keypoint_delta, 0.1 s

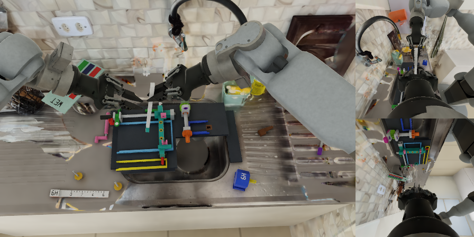R -69 594 389, -80 60 -1, 2 1 -100, 14. L -101 620 384, 79 62 3, 4 0 -100, 22. Camera 952, 0 88 48, 100 0 0

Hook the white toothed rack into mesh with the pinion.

R499501501504502505500502533 L460500490499504515492504514
